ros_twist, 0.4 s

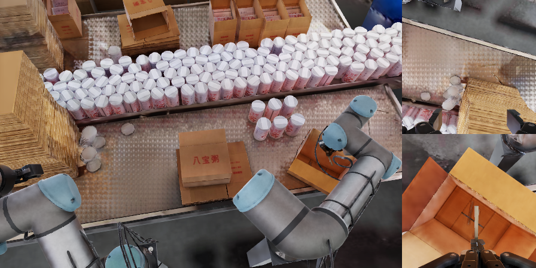R 281 -518 202, -6 -1 -100, 16 99 -2, 3. L 219 510 512, 36 10 -93, -27 96 0, 87. Camera -116 70 1254, 47 -8 -88, -16 -99 0

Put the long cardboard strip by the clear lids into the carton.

right_twist: {linear: {x: -0.013, y: -0.001, z: -0.195}, angular: {x: 0.00, y: 0.00, z: 0.00}}
right_gripper: {position: 0.000}
left_twist: {linear: {x: 0.000, y: 0.000, z: 0.000}, angular: {x: 0.00, y: 0.00, z: 0.00}}
left_gripper: {position: 0.087}
